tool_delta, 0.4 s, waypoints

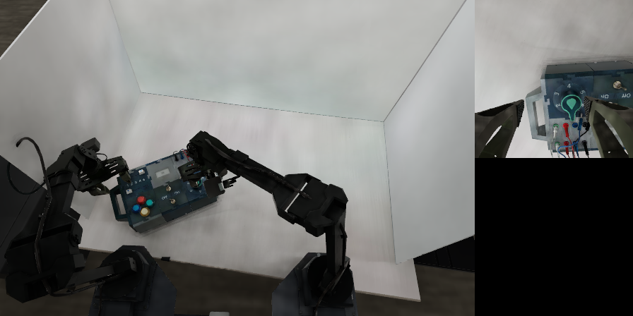R -89 782 378, 0 100 0, -93 0 -36, 67. L -377 795 363, 14 99 7, -89 15 -42, 67. Camera 995, 0 86 51, 100 -1 0

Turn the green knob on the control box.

R502500491499499500501 L500500500500500500501
